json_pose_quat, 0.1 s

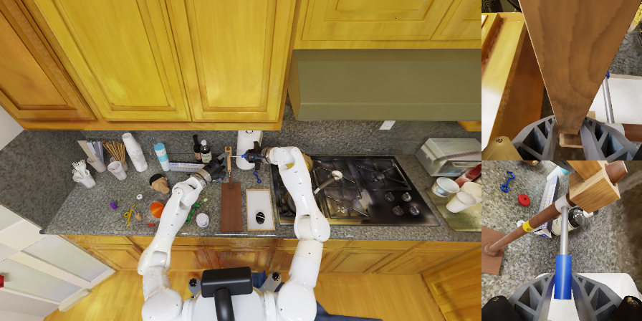R 688 -103 298, 59 56 -58, 70 0 71, 14. L 659 -8 344, 74 -67 1, 1 0 -100, 17. Camera -87 -37 1111, 67 -4 -74, -6 -100 -1
{"right": {"position": [0.688, -0.103, 0.298], "rotation": [0.067, 0.543, 0.703, 0.454], "gripper": 0.014}, "left": {"position": [0.659, -0.008, 0.344], "rotation": [0.291, -0.281, 0.645, -0.648], "gripper": 0.017}}

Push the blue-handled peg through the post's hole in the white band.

{"right": {"position": [0.688, -0.095, 0.298], "rotation": [0.068, 0.540, 0.706, 0.453], "gripper": 0.000}, "left": {"rotation": [0.291, -0.281, 0.644, -0.649], "gripper": 0.000}}
